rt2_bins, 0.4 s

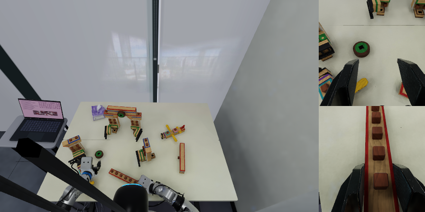R 219 24 30, 36 79 -51, 91 -42 -1, 31. L 306 260 149, 86 -1 -51, -1 -100 -1, 49. Camera -62 -68 1000, 68 -4 -73, -3 -100 2

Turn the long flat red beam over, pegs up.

0 128 128 121 127 128 129 255 128 128 128 128 128 128 102
